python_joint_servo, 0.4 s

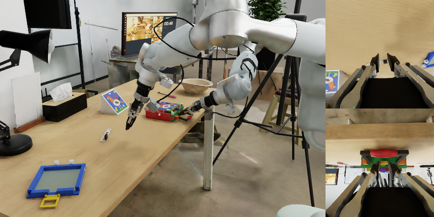R joints 17 66 -85 109 -78 -23 -81, 555 -32 26, 86 -3 -51, 3 100 0, 27. L joints -43 -51 92 -77 25 -30 53, 655 280 61, 36 12 -92, -23 97 4, 22. Camera 121 1120 484, 40 -86 -33, -91 -42 0
right.servo_j([0.303, 1.152, -1.486, 1.896, -1.361, -0.401, -1.406])
right.gripper.move(0.027)
left.servo_j([-0.755, -0.898, 1.611, -1.349, 0.431, -0.518, 0.925])
left.gripper.move(0.022)

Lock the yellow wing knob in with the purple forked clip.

right.servo_j([0.301, 1.115, -1.497, 1.940, -1.388, -0.395, -1.395])
right.gripper.move(0.017)
left.servo_j([-0.750, -0.847, 1.625, -1.289, 0.469, -0.535, 0.882])
